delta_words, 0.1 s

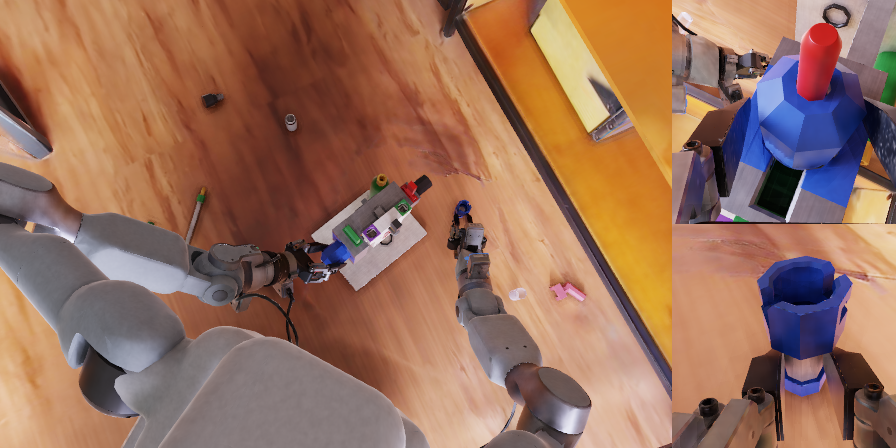R 315 1402 335, 1 50 87, 100 -1 -1, 21. L -3 1207 192, 72 66 24, -59 39 71, 58. Camera 1427, 0 98 21, 100 0 0

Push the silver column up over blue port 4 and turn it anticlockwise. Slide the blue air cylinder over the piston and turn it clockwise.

R right 0 close 21 L left 2 near 1 tipaway 0 open 1
